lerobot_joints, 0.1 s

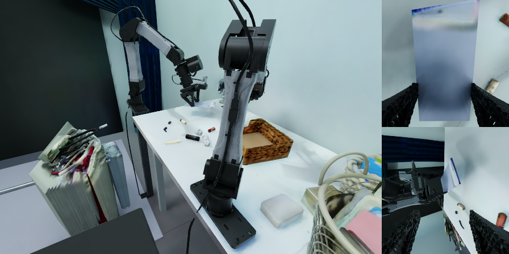R joints 37 104 65 -3 -51 56, 280 -28 146, -9 90 -43, 1 -43 -90, 72. L joints -43 90 54 -31 6 3, 243 150 69, 21 -34 -92, -75 -66 7, 75. Camera -223 -653 437, 42 77 -48, 88 -48 0
{"right_j1.pos": 36.9, "right_j2.pos": 104.4, "right_j3.pos": 65.0, "right_j4.pos": -3.2, "right_j5.pos": -50.8, "right_j6.pos": 55.8, "right_grip.pos": 76, "left_j1.pos": -43.1, "left_j2.pos": 90.1, "left_j3.pos": 54.1, "left_j4.pos": -30.8, "left_j5.pos": 5.6, "left_j6.pos": 3.4, "left_grip.pos": 80}

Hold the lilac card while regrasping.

{"right_j1.pos": 36.9, "right_j2.pos": 104.4, "right_j3.pos": 65.0, "right_j4.pos": -3.2, "right_j5.pos": -50.8, "right_j6.pos": 55.8, "right_grip.pos": 76, "left_j1.pos": -41.0, "left_j2.pos": 90.5, "left_j3.pos": 59.7, "left_j4.pos": -28.3, "left_j5.pos": 15.1, "left_j6.pos": 18.5, "left_grip.pos": 66}
